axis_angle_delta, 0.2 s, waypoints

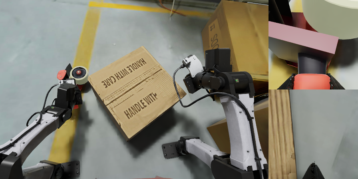R 273 -318 265, 48 2 -87, 36 -92 18, 0. L 364 209 70, 68 0 -73, -2 -100 -2, 29. Camera 32 2 822, 37 -14 -92, -17 -98 8

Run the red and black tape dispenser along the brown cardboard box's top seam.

right position: -0.2 -1.0 -0.3; rotation: -0.40 0.77 0.49 8.0
left position: 2.5 -0.6 2.6; rotation: -0.26 -0.96 0.13 8.1; gripper: 0.0
